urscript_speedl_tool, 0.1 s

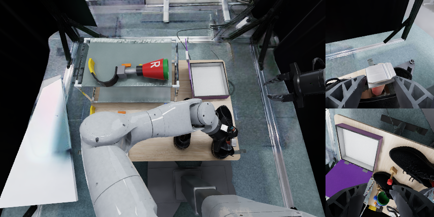R 400 518 249, -49 85 20, 20 33 -92, 41. L 298 668 67, 69 64 -34, -39 -6 -92, 37. Camera 792, 0 95 32, 100 0 0

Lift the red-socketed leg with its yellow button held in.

speedl(in_tool([0.000, 0.000, 0.000, 0.00, 0.00, 0.00]), a=5) # right
rq_move(120) # right
speedl(in_tool([-0.015, -0.022, -0.248, 0.03, -0.02, -0.01]), a=5) # left
rq_move(132) # left
